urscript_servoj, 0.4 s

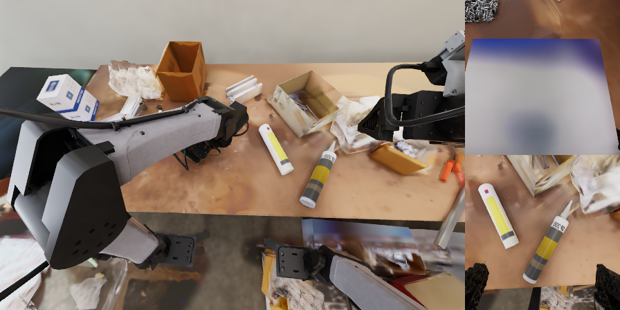R joints -14 77 98 -85 -6 -11, 273 -277 307, 45 1 -90, -2 -100 -2, 94. L joints -31 107 75 -64 -42 -98, 331 165 101, 29 61 -74, 90 -43 0, 83. Camera 82 0 551, 42 6 -90, 8 -100 -3
servoj([-0.2451, 1.3514, 1.7155, -1.4816, -0.1130, -0.1985]) # right
rq_move(0) # right
servoj([-0.5400, 1.8623, 1.3068, -1.1117, -0.7341, -1.7147]) # left
rq_move(29) # left

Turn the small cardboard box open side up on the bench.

servoj([-0.3906, 1.7915, 1.4870, -1.2593, -0.3740, -1.5403]) # left
rq_move(37) # left
